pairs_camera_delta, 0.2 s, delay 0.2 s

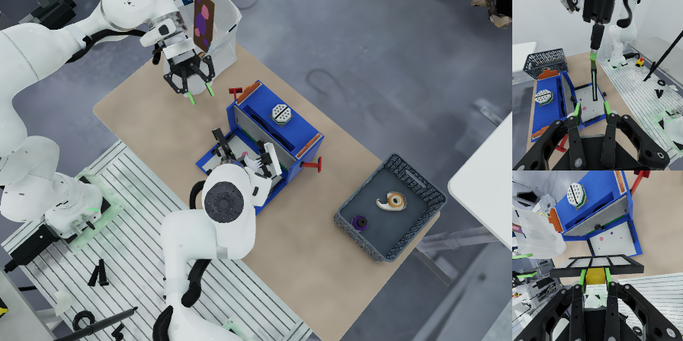R -56 -17 915, 2 -23 97, 44 88 20, 35. L -150 -205 953, 40 86 32, -88 46 -12, 48. Camera 1183, 0 -29 -96

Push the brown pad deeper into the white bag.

R: position x=+9 y=-36 z=-10 rotation rx=-5.3 ry=+2.3 rz=-5.5 grip=-35 | L: position x=-7 y=-50 z=-4 rotation rx=+7.8 ry=-4.5 rz=-2.5 grip=+6
